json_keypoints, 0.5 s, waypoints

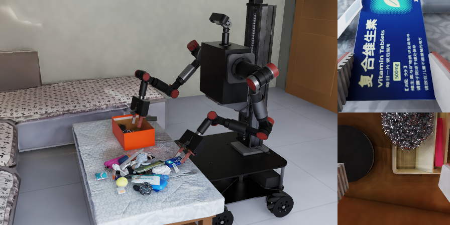R 480 -183 101, 24 6 -97, 23 -97 0, 69. L 351 210 31, 72 19 -67, 26 -97 0, 50. Camera 943 1677 869, -32 -88 -34, -94 34 0
{"right": {"points": [450.6, -190.3, 216.9, 469.8, -139.8, 101.0, 490.0, -226.0, 100.5]}, "left": {"points": [264.5, 187.3, 111.3, 359.9, 176.4, 31.3, 341.9, 243.8, 31.0]}}

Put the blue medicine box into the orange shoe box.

{"right": {"points": [449.3, -189.1, 216.4, 470.3, -140.4, 100.3, 489.6, -225.3, 100.8]}, "left": {"points": [263.9, 185.9, 137.0, 358.2, 177.2, 56.1, 340.5, 241.4, 55.9]}}
